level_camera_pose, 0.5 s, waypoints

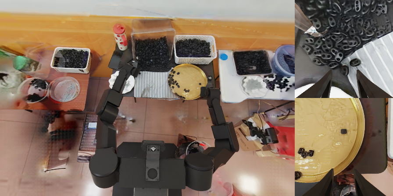R 415 1127 441, 1 91 42, 100 1 -4, 34. L -69 1168 613, 22 91 36, 85 0 -52, 40. Camera 1208, 2 95 33, 100 -2 0
R604782360501591542600501496034 L483792403522591536585500448040

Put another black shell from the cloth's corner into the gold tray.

R604782360501591542600501496035 L483797403522591536586500448027
